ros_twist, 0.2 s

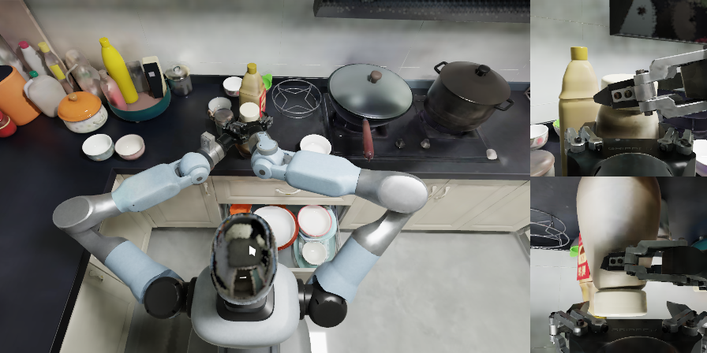R 605 23 239, 93 25 -27, -26 97 0, 104. L 617 14 191, 82 -57 -9, -57 -82 0, 78. Camera -157 -27 980, 55 -2 -83, 1 -100 3

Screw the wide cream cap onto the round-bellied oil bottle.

right_twist: {linear: {x: 0.000, y: 0.000, z: 0.000}, angular: {x: 0.00, y: 0.00, z: 0.00}}
right_gripper: {position: 0.104}
left_twist: {linear: {x: 0.001, y: 0.001, z: -0.001}, angular: {x: 0.01, y: -0.03, z: 0.01}}
left_gripper: {position: 0.103}
